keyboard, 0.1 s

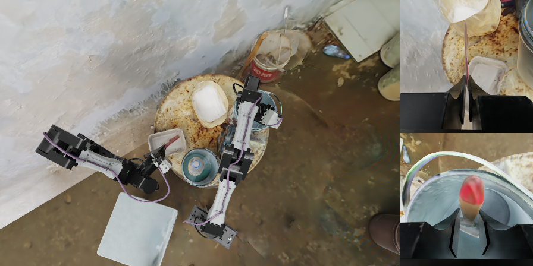R 258 1041 322, 63 77 -9, -47 29 -83, 28. L -162 1035 172, 62 25 74, 58 49 -65, 4. Camera 1194, -1 98 22, 100 1 0

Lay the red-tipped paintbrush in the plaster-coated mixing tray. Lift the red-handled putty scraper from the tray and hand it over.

R> a1 r22 s3 i1 q1 l1 x28 L> d5 r12 w18 k5 q2 l5 x4
